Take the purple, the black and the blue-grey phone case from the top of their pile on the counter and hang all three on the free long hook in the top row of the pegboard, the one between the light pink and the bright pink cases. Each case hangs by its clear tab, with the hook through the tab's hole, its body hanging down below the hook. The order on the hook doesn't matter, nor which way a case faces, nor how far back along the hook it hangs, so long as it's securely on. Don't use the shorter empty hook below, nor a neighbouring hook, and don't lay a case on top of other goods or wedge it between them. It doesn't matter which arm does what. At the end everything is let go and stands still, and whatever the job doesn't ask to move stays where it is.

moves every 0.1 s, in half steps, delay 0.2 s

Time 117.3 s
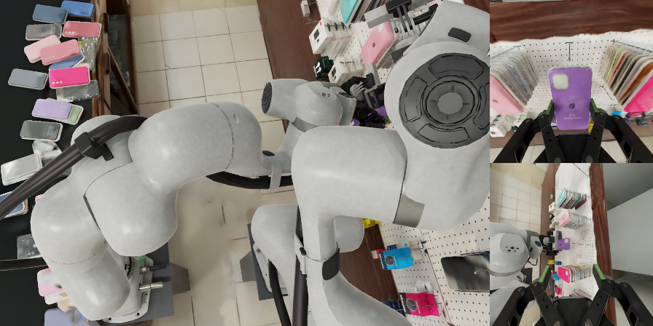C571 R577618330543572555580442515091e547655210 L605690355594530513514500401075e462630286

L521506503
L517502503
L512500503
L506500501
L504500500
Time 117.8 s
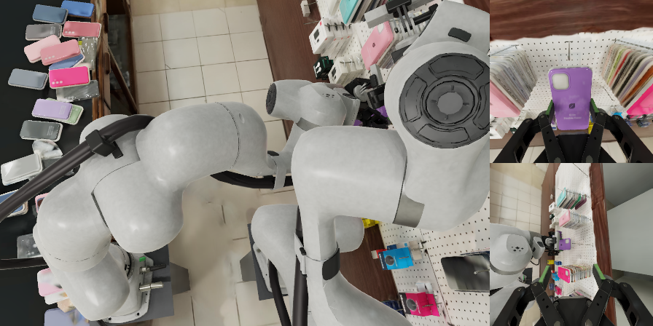C571 R577618330543572555580442515091e547655210 L608691355595530513514500401075e464631287

hold
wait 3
L512500500
L520500502500500496490
L532502505501500491490
L542504508501500487490
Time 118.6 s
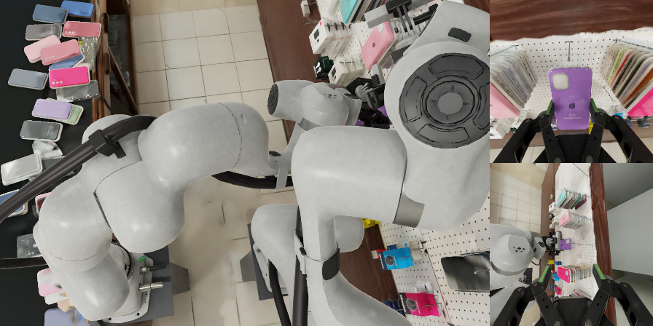C571 R577618330543572555580442515091e547655210 L609690355595530514514500401075e465632287

L552504510503502483490
L561502510502502480490
L565500512503502479490
L568498514503502479490
L565498515503502479490
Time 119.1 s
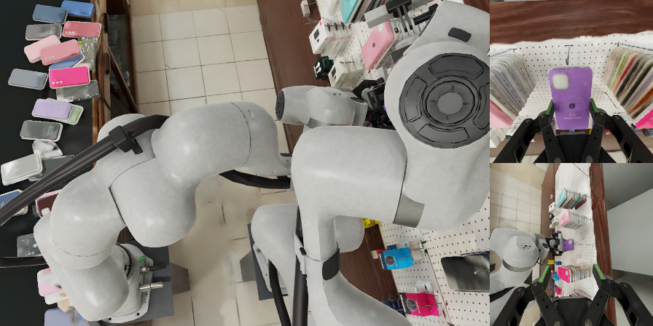C571 R577618330543572555580442515091e547655210 L617691356596522515515500401075e470637290

L563496516503502479490
L552496514504502481490
L543496513503502483490
L531494511503502488490
L518494508502502492490
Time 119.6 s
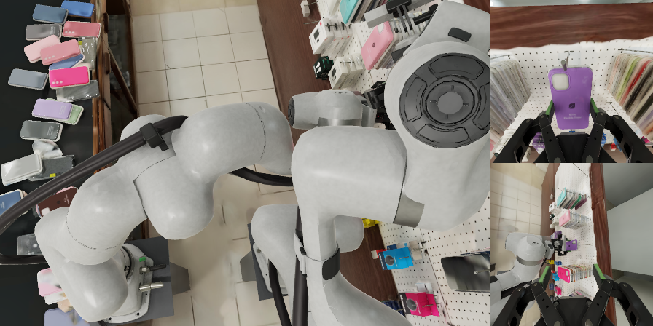C571 R577618330543572555580442515091e547655210 L626692357598512515515500401075e475643293

L510494506501502494515
L507494504501502494515
L505494503500502496515
L503494502500502496511
L502494504
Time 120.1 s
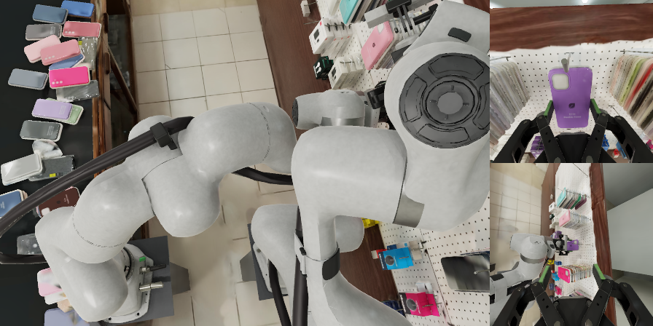C571 R577618330543572555580442515091e547655210 L629692358598510514515500401089e477645294

L501494503
L501494503e504500493
L502494501
L502494501
L503492499
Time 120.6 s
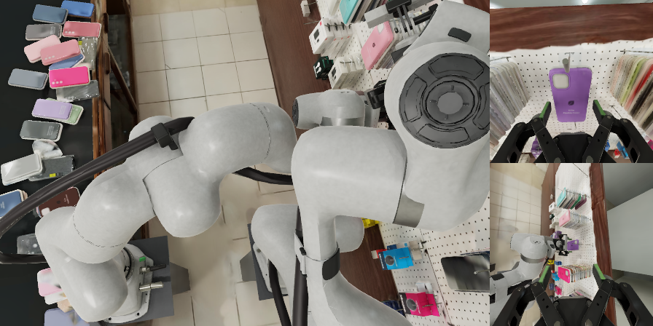C571 R577618330543572555580442515091e547655210 L629692358598510515515501401090e478646294

L502492501
L501492503
L499492502
L488492500
L478496499
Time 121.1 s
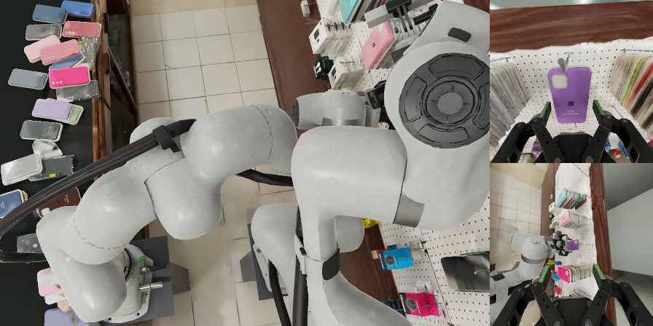C571 R577618330543572555580442515091e547655210 L629692358598510515514501401090e478645293

L448498493
L419498488
L375498485
L337494482497502501500
L302498482488500505500
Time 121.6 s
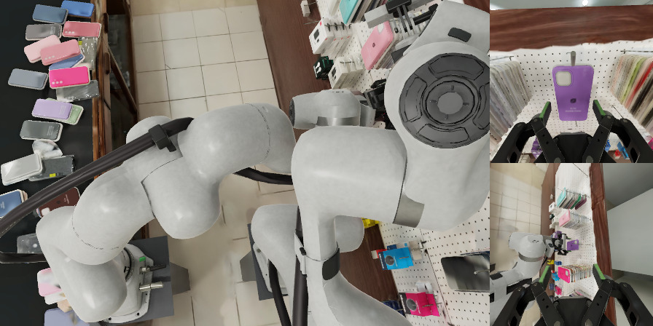C571 R577618330543572555580442515091e547655210 L624693359599508515515500401090e474642292

L278504480478500506500
L266516480461498512500
L265524479447498516500
L272532479438496519500
L282536477432492521500
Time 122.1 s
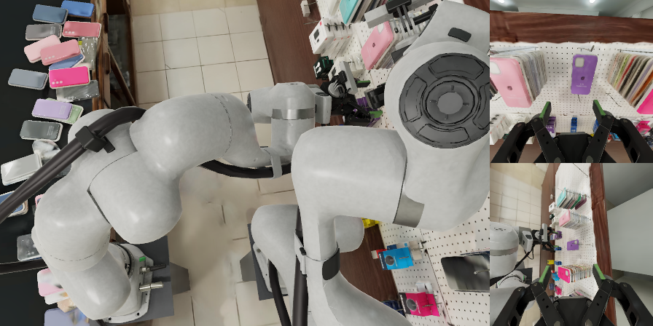C571 R577618330543572555580442515091e547655210 L593695364597516517519487403090e458629287

L291542478430488522500
L300546479427486522500
L303550481427482522500
L307552483427480522500
L309554479429476523500
